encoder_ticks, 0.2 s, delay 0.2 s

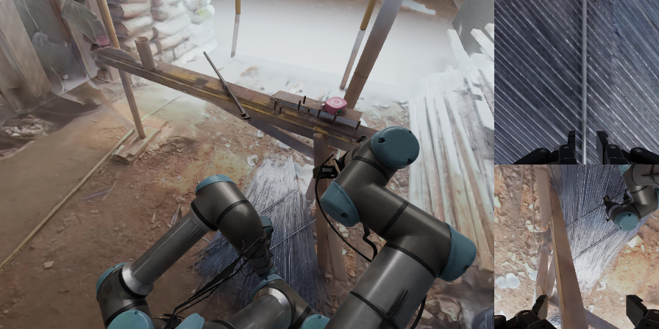R joints 46 -127 109 -95 -70 -42, 378 -304 731, 50 0 -87, -2 100 -1, 87. L joints 35 -30 107 -171 -90 2, 436 -141 32, 3 -5 -100, 84 54 0, 26. Camera -88 -45 1284, 67 0 -74, 2 -100 2
2566,608,3293,967,1257,1574,87,2449,1712,3263,106,1020,2075,26

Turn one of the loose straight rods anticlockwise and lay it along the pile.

2566,608,3293,967,1257,1574,87,2448,1744,3248,89,1020,2074,24
